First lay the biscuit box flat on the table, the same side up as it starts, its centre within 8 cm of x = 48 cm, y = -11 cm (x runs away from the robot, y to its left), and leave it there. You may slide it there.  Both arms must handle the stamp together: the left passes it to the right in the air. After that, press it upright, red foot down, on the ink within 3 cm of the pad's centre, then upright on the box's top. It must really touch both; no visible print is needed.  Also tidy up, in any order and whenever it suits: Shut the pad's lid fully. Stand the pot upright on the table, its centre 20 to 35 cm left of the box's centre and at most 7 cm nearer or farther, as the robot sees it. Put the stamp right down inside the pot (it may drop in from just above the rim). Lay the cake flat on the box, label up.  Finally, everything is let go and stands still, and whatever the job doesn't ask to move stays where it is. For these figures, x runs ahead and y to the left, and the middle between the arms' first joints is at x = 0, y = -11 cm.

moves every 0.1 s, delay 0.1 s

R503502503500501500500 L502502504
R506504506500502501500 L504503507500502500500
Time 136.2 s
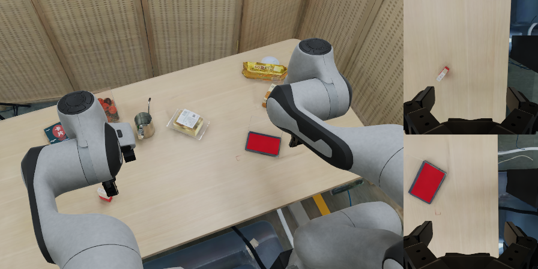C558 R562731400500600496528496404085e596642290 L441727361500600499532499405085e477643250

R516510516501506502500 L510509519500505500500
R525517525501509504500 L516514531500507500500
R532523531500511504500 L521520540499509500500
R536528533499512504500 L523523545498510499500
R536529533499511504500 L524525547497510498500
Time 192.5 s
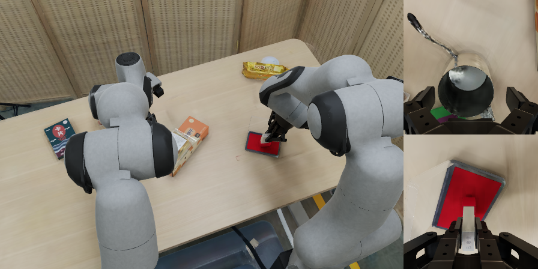C558 R560790431466594496511500401014e578643357 L448788446500600500571500429085e461664345

R498511502 L499516506
R498510503 L498514506
R498509503 L498514506
R499509502 L498514507
R499509502 L499512507
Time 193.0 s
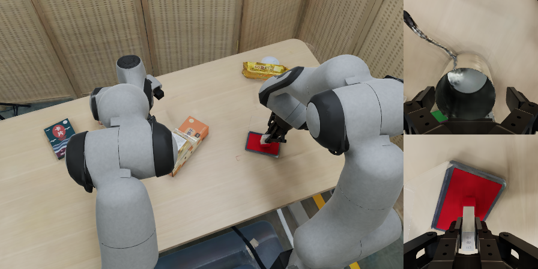C558 R560791431465594496511500401014e578644358 L447791446500600500571500429085e461665346

R499509502 L499510507
R499509502 L499508507
R499509502 L499507507
R500508501 L499507507500500500488
R501508500 L499506507500500500488
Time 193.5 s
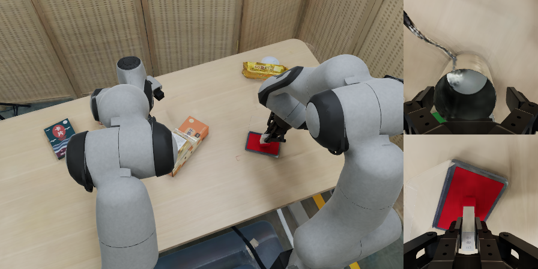C558 R559791431466594497511501401014e578644358 L447792446500600500571500429084e461665347

R501508500 L499504507500500500476
R501508500 L499502506500500500487
R501508500 L499499504500500500460
R501508500 L499498501499500500460
R501508500 L500498499499500500460
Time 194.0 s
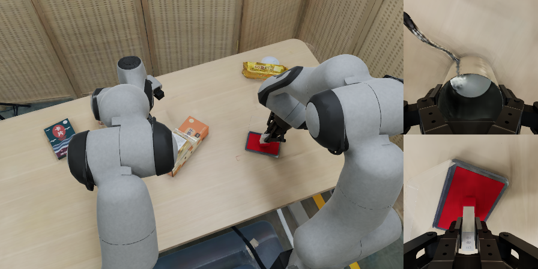C558 R559791431466594497511501401014e578644358 L447793448500600501571501429063e461667348

R501508500 L500498498499500500460
R501508500 L500498497
R501508500 L500498497
R501508500 L500498497
R501508500 L500498497
R501508500 L500498497
R501508500 L500498497
R501508500 L500498498
R501508500 L500498498
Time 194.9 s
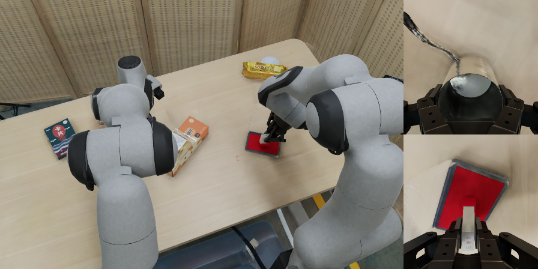C558 R559791431466594497511501401014e578644358 L447793448500600500571500429063e461667348

R501508500 L500498499
R501493500 L500493499
R501478500 L500487499
R501460499 L500468499
R501442498 L501450499
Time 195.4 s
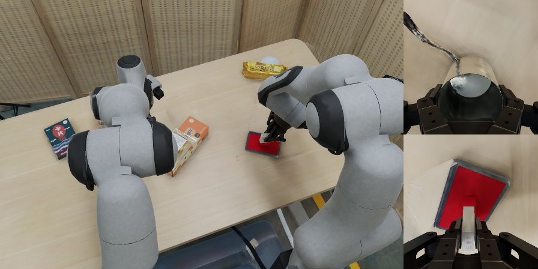C558 R559789432467594497512501401014e579643355 L447792448500600499571500429063e461666347

R501427495 L501436499
R501420493 L501428498
R492427491 L500430493
R484438491498499500490 L498435489
R473460492498497499490 L492454477500504501490
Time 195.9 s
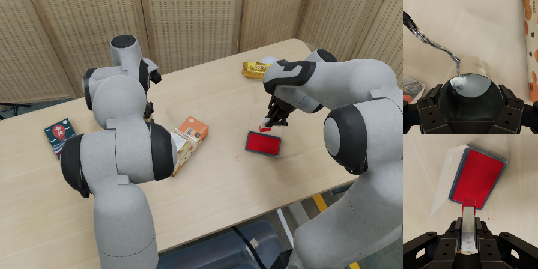C558 R556766435464593497512502401014e582638343 L447768448501600500571499429063e461658340

R464478495498496498490 L487470466500507501490
R458492498497495497490 L482487455500509501490
R456498500497495497490 L480497447500510501490
R457501503497495497490 L479500444501510501490
R458502507497496497490 L479499445502510501490
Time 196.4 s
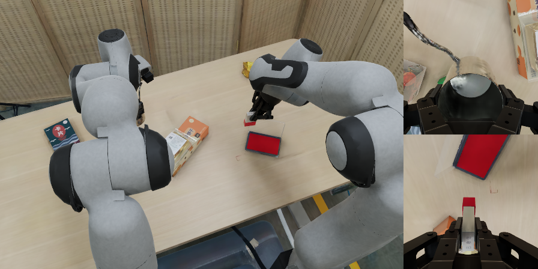C558 R539760435464593495519502402014e581637340 L440761436501600498563497423063e460650330

R459503509497496497490 L480497446503510501490
R458502510498497497490 L481496446503511501490
R457502510498497497490 L482495447503511502490
R457501510498496498490 L482495447503511502490
R457501510498496498490 L482496447503510502490
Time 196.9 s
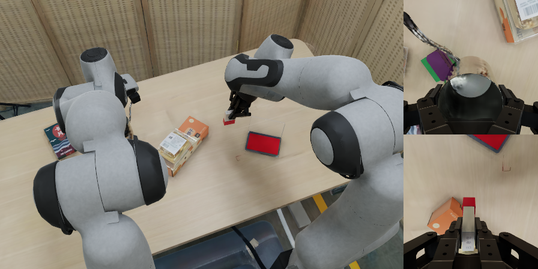C558 R520762438465593492527502404014e574640348 L432761418502600497552497414063e459643319

R457501511498496498490 L481498448503511502490
R457501511498497497490 L483508453503509502490
R457500510498497497490 L486519458503508502490
R458503510498496497490 L492532471503505502490
R459507510498495496490 L497541481503504502490
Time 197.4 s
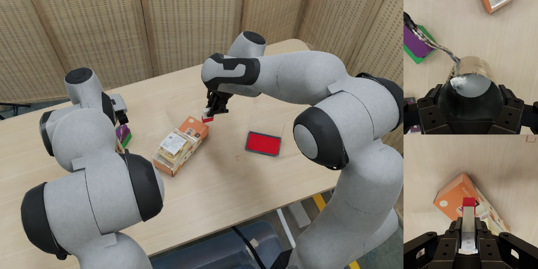C558 R503763441465593490532502405014e568644355 L426765405502600498544497410063e458641312

R470517508498496496490 L500544490503502502490
R480526507498498496490 L500547496502501502490
R493521506499500496490 L500535500
R500521506500501496490 L500532502
R503519505500501497490 L501528503
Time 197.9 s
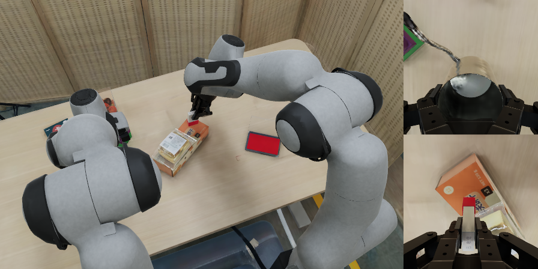C558 R494772442466593487535500406014e562649361 L425779401500600498543498410063e457643317

R503511503 L502520503
R503510503 L502519503
R502509503 L502518503
R502505503 L502515503503501500490
R501506503 L502515503
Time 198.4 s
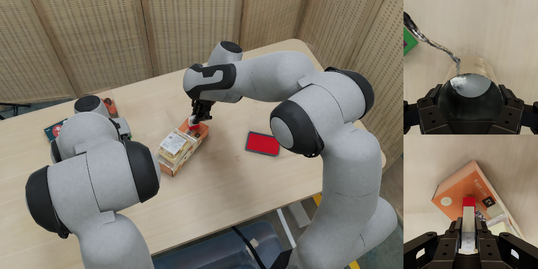C558 R494778442467594487534499406014e560652365 L425786402500600497542498409063e456645322

R501505503 L502514503
R501504503 L502513502
R501504503 L503513502
R501505504 L503513503503499499490
R501504504 L503511503503499499490
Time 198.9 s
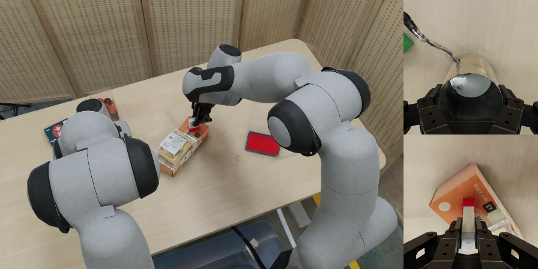C558 R494780442468594487535499406014e560653366 L425789402499600498541498409063e455647324

R501506504 L502510503503499499490
R501508503 L502510503503499499490
R501508504 L502508503503499499490
R501508503 L502506503503499499490
R501508503 L502505503503499499490
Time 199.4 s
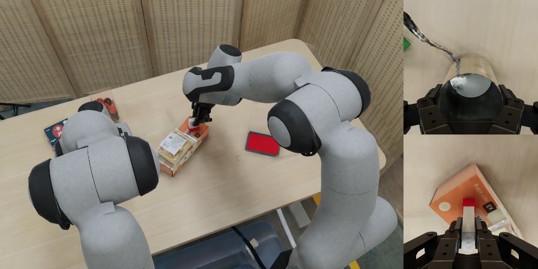C558 R494780442468594487535499406014e560653366 L425791401499600497542498409063e455648326

R501508503 L502504503503499499490
R501508503 L502504503503499499490
R501508503 L502504503503499499490
R501508503 L501503502502500499522
R501508503 L501503500501500500522
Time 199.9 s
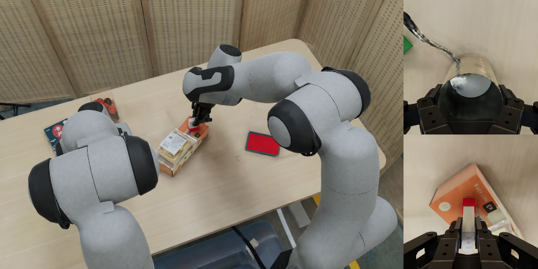C558 R494780442468594487535499406014e560653366 L426792402500600499542499409063e455648326

R501508503 L501501499501500500522
R501508503 L501500499501500500517
R501508503 L501500498500500500505
R501508503 L501500497
R501508503 L501499498
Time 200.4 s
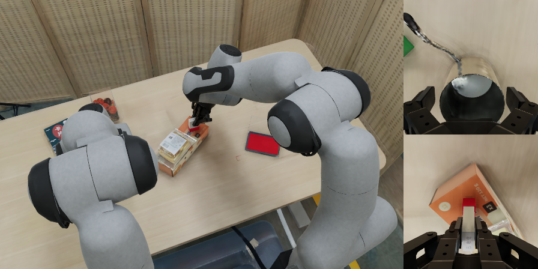C558 R494780442468594487535499406014e560653366 L426793403500600500542500409085e455648326

R501508503 L500499498
R501508503
R501508503
R501508503
R501508503
R501508503
R501508503
R501508503
R501508503
R501508503
R501508503
R501508503
R501508503
R501508503
R501508503
R501508503
R501508503
